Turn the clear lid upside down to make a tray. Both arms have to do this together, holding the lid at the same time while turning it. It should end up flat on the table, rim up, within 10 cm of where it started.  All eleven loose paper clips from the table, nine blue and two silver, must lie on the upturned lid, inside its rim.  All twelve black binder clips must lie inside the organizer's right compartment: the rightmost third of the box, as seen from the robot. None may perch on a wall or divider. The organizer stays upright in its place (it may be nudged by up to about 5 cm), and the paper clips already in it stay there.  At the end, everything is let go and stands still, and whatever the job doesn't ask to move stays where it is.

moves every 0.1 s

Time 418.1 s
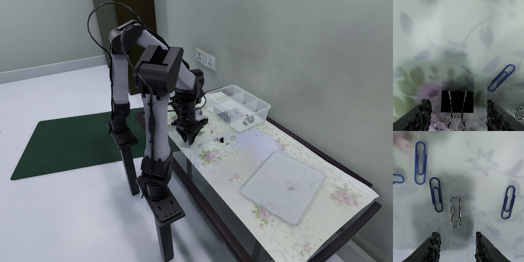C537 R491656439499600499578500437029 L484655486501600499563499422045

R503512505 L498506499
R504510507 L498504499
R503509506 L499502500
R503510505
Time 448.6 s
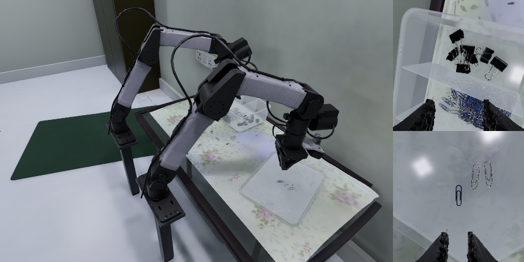C537 R570640388498600500505500400017 L546624478544590507434537435039

L418528480498506520500
L420530478498507519500
L422529478498507518500
L423528479499507518500
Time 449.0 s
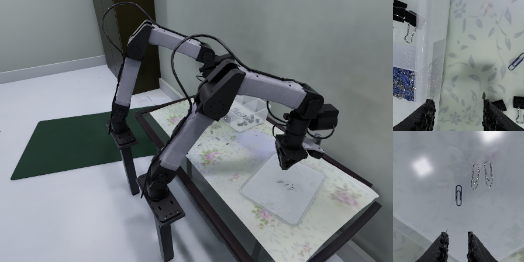C537 R570640388498600500505500400017 L522637472523597503424519438039

L430525481499506516500
L435523483499505515500
L445518487499504513500
L451514489499504511500
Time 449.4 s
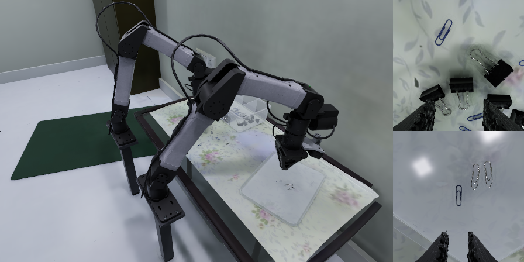C537 R570640388498600500505500400017 L504647468506600501419506441039

L461508491499503508500
L467504492500503507500
L478499494500502504500
L483496496
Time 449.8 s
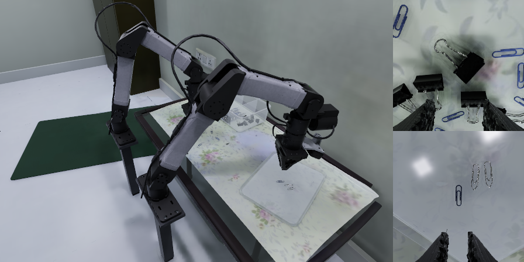C537 R570640388498600500505500400017 L499650466501600500418501443039

L485495498
L486494498
L486494498
L486494498
L488495498
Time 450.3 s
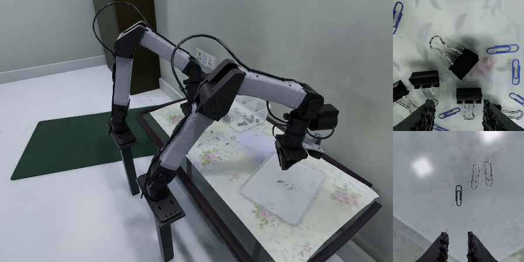C537 R570640388498600500505500400017 L497649466501600500418501443039

L490497499
L493500499
L495501500
L498501500
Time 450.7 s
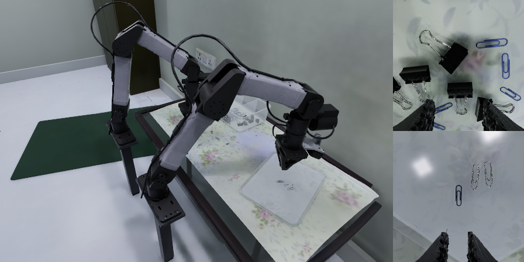C537 R570640388498600500505500400017 L495649465499600500417500444039

hold
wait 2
L502505501500497498500
L503510501500495497500
L505514502500495496500
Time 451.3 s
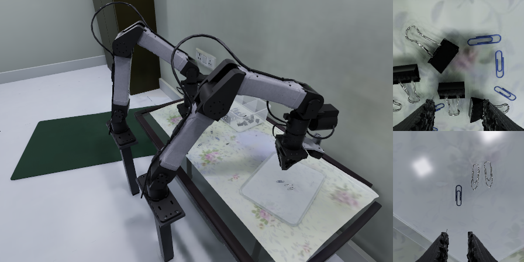C537 R570640388498600500505500400017 L493650465497600500418497443039

L510514502501495495500
L512514502501495495500
L511516503501496496500
L508518502500496497500
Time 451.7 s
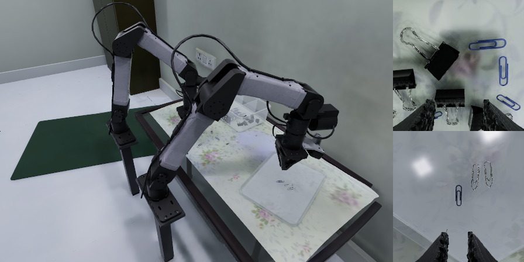C537 R570640388498600500505500400017 L493653465499600500418499442039

L505520502500497499500
L506517502500497499500
L507514502500497499500
L507512502500497499500
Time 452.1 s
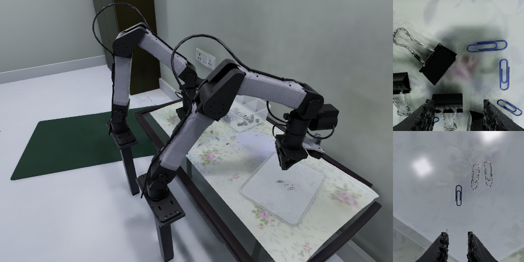C537 R570640388498600500505500400017 L492655465499600500419499442039

L506512502500497500500
L506512502500497500500
L506512502500497500500
L506512502500497500500
L506511502500497500500
L499511501500497503508
L492511501500497506508
L496499502500497504505
L502488503501497502500
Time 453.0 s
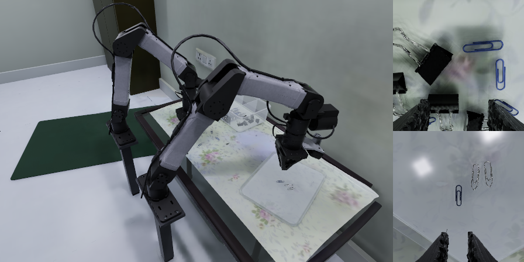C537 R570640388498600500505500400017 L492655464498600499419498442046

L506481503501497500500
L510476504501498497500
L509480504501498497500
L506484503501498498500
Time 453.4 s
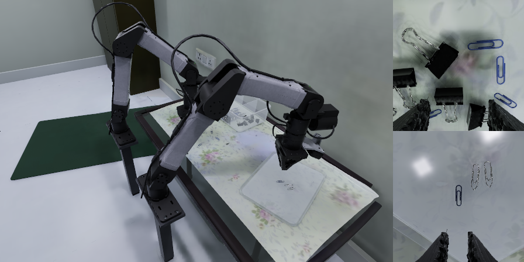C537 R570640388498600500505500400017 L493652465498600499419498441047

L505487503
L505488503501498498500
L506489503501498497500
L506489503501498497500
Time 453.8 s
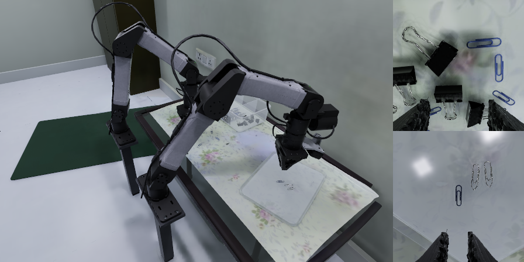C537 R570640388498600500505500400017 L493651465498600499419498441047

L506490503501498497500
L504493503
L501497502
hold
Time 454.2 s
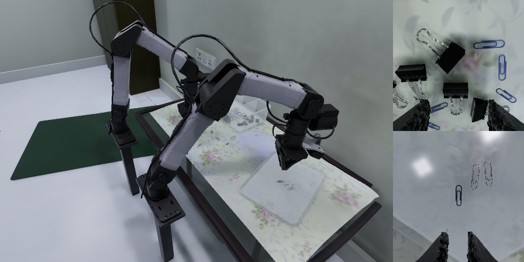C537 R570640388498600500505500400017 L494649465500600499420500440047

hold
hold
hold
L503505502500497499490
L507510504500495498490
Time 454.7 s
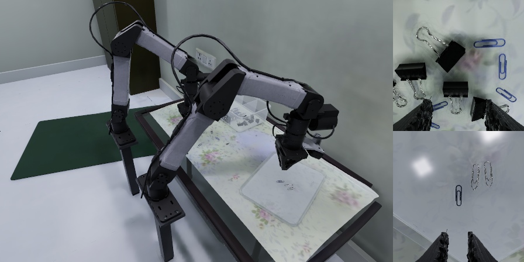C537 R570640388498600500505500400017 L494649465500600500420500440043

L507515504500495498494
L507520504500496498500
L504525503
L499530502
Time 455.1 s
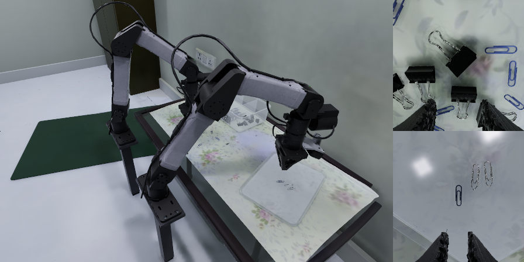C537 R570640388498600500505500400017 L496649466503600500422503437037

L496531501500499503500
L495529501500499504500
L497524501
L497520501
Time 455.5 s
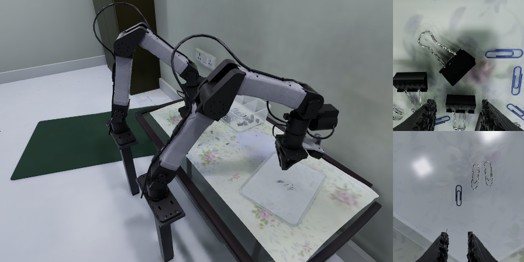C537 R570640388498600500505500400017 L495654466501600500423501437037

L497517501
L497516501
L497516501
L497514501
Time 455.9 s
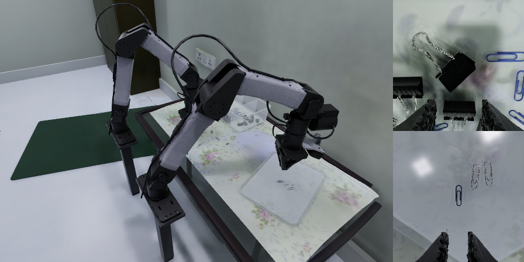C537 R570640388498600500505500400017 L495657466500600500423500436037

L498508501
L500503501
hold
L500501500500500500463
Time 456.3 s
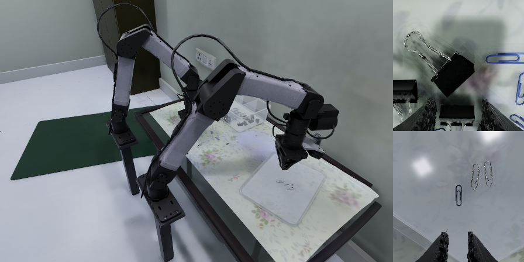C537 R570641388498600500505500400017 L494658466499600500423500436030

L499502500500500500463
L499502500499500500478
L499502500499500500478
L498502499499500500478
L498502499
L498502499
L498502499
L498502499
L498502499
R499499509502493496540 L486492498499500506490
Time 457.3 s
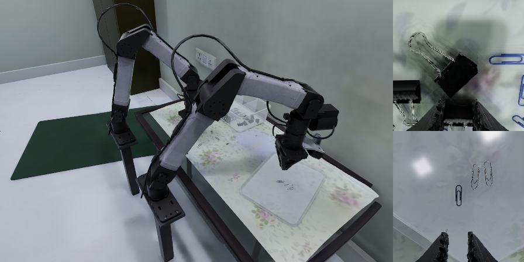C537 R570641388498600500505500400017 L495658466500600500423500436023

R498497519505486492540 L475482497498500511490
R484492535507477490521 L491461497498500504490
R476478550510470485500 L509441498498501496490
R464468567513463481500 L546430503498500484490
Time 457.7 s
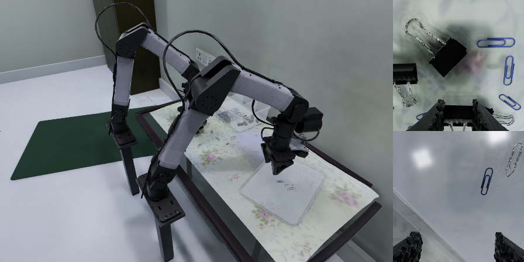C537 R563646392497600501520502402057 L493653466495600500423496436023

R456467574514459480500 L569429507497499477490
R452475577515458481500 L577439509495498476490
R451482577515457482500 L577451508494499477490
R451488578516457482500 L577462507495500479490
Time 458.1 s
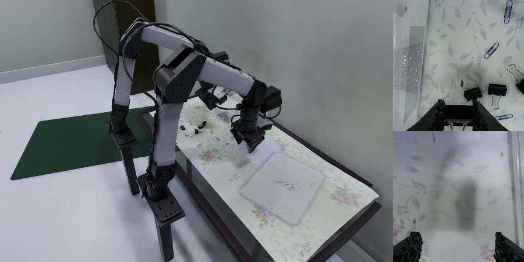C537 R541642416506599515563507423057 L520632471524597500428518433023

R450490579517458482500 L580463507495500478490
R449492578517458482500 L586463508497501477490
R448494577518459483500 L588465509498501477490
R451498570517462486500 L583474507498501480490
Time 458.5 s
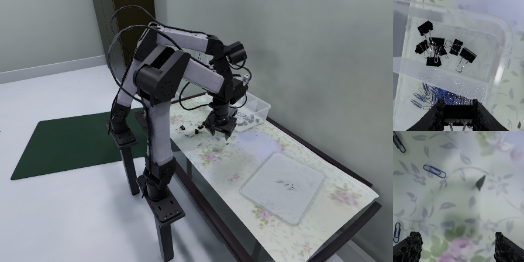C537 R521645437506596527591506458057 L544625476541591500433530432023

R453500564516465488500 L577482505499501482490
R462498554514472490500 L560500503498502488490
R467499546512476492500 L546514501498502493490
R476499535510482495500 L527527497497502499490
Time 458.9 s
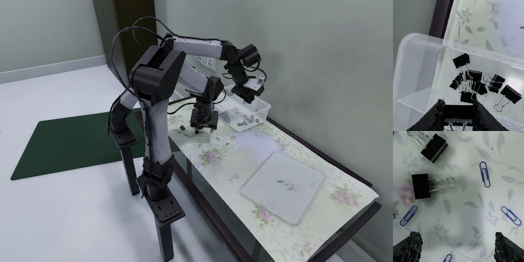C537 R507648451503593536599502487057 L561631478547588500435534432023

R481502527507486497500 L516534496496502502490
R488500518506491498500 L509533495496502503490
R493496514505494498500 L510530495496501503490
R496494512505496499500 L511521495497501501490
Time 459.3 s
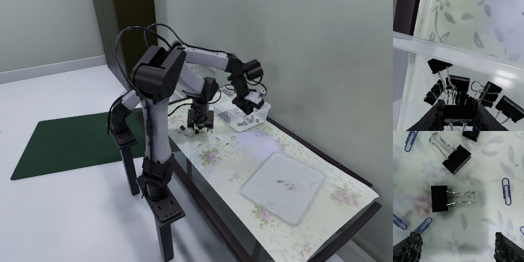C537 R504650453502593537600501493057 L561646478538592498432527432023

R497494511505496499500 L511513495497501499490
R497493511505496499500 L509501495497501497490
R497493511505496499500 L510494495498501496490
R497494510504497499500 L510494495498502496490
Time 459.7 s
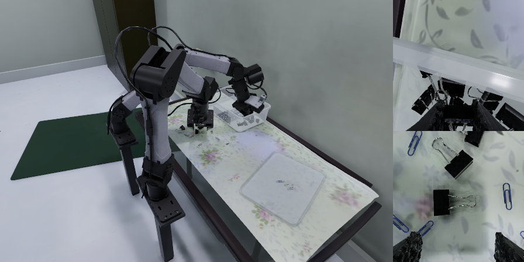C537 R504650455502592539600500495057 L561649478536593498432525432023

R498495508504498499500 L510494495498502496490
R499496505 L510494495498501496490
R501497503 L510493495498502496490
R500498500 L510494495498501496490
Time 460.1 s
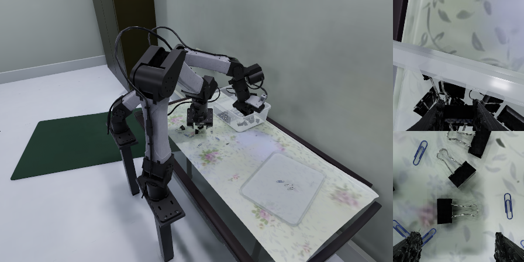C537 R503649457502591541600500497057 L562649478537593497432526432023

R500498499 L508495496498501497490
L505496497
L503497498
L501498499
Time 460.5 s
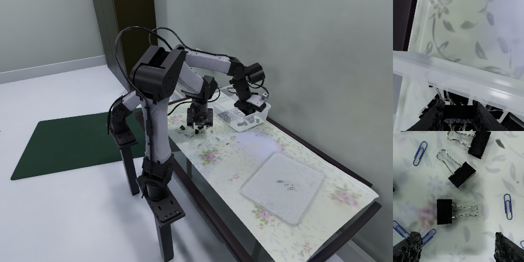C537 R503649457502591542600500497057 L563648477539592496432526432023

hold
hold
hold
hold
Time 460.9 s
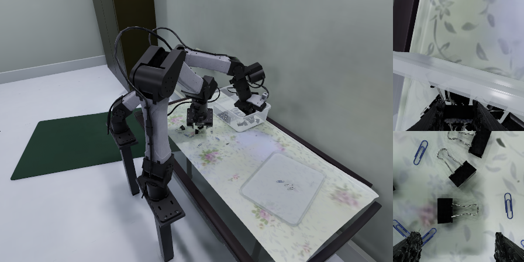C537 R503649456502591542600500497057 L564648477540592496432526432023

hold
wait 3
R501504504
R502507508501501499500
R502511510
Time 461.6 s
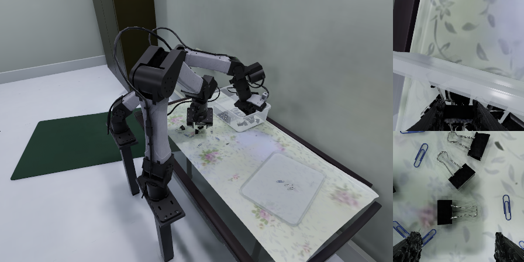C537 R503648457502590543600499497057 L564648477540592496432526432023

R502515511
R502521510
R502524508
R502524507
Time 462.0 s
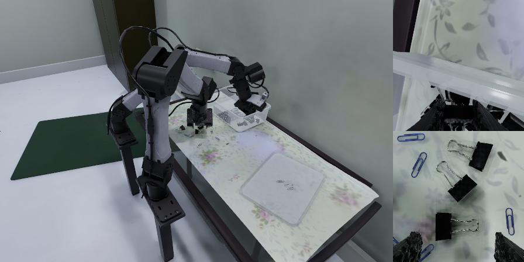C537 R503651460502590544600498498057 L564648477540592496432526432023

R501524506498502501500
R501523504497502501500
R500522503497502501500
R500518501497502501500
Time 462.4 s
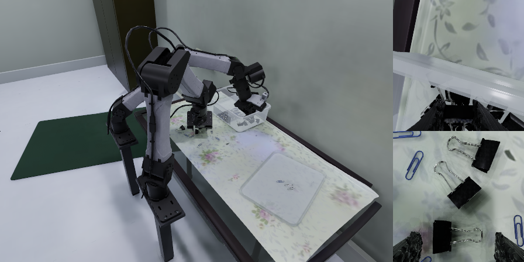C537 R503655461502590543600499498057 L564648477540592496432526432023

R501514501497502501500
R501512500497502501500
R501512500497502501500
R501512500498502501500
R501511500498502501500
